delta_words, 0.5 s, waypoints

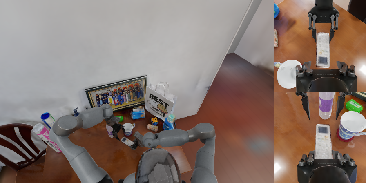R -68 1180 497, -45 85 27, 52 0 85, 50. L -142 1130 540, 35 91 -21, -51 0 -86, 75. Camera 1297, -1 73 68, 100 2 0

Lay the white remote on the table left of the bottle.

R left 4 away 3 tipaway 0 close 11 L right 0 open 1
